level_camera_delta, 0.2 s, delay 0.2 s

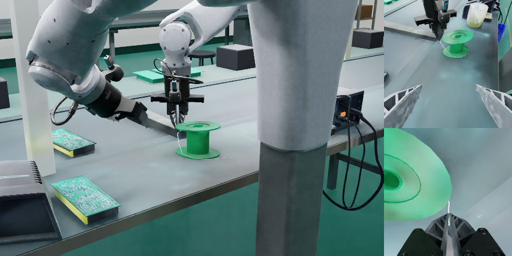R -38 410 1214, 0 100 1, -100 0 8, 0. L -137 322 982, 39 67 63, 85 0 -53, 82. Camera 460, 0 32 95, 100 0 0

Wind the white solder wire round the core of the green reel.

R506502503496507500499 L500500500500500500501
